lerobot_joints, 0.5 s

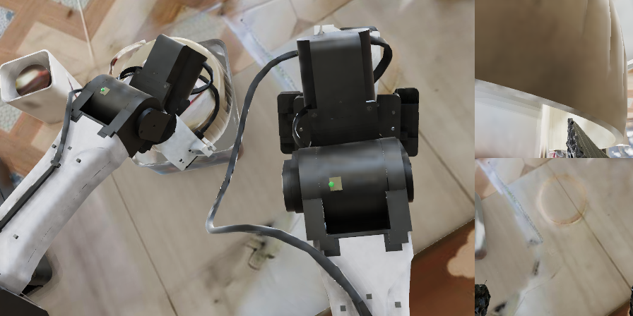R joints 7 88 99 -67 4 5, 374 -193 297, 56 -1 -83, 0 -100 1, 93. L joints -27 118 105 -64 -33 108, 443 113 153, 43 40 -81, -74 67 -6, 33. Camera 146 -198 861, 28 21 -93, 6 -98 -20
{"right_j1.pos": 7.3, "right_j2.pos": 87.9, "right_j3.pos": 99.3, "right_j4.pos": -67.0, "right_j5.pos": 4.4, "right_j6.pos": 5.5, "right_grip.pos": 99, "left_j1.pos": -26.7, "left_j2.pos": 117.7, "left_j3.pos": 105.4, "left_j4.pos": -63.6, "left_j5.pos": -33.4, "left_j6.pos": 107.7, "left_grip.pos": 35}

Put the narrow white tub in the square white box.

{"right_j1.pos": 7.3, "right_j2.pos": 87.9, "right_j3.pos": 99.2, "right_j4.pos": -67.0, "right_j5.pos": 4.4, "right_j6.pos": 5.5, "right_grip.pos": 100, "left_j1.pos": -26.1, "left_j2.pos": 119.2, "left_j3.pos": 123.5, "left_j4.pos": -79.6, "left_j5.pos": -38.2, "left_j6.pos": 99.4, "left_grip.pos": 36}
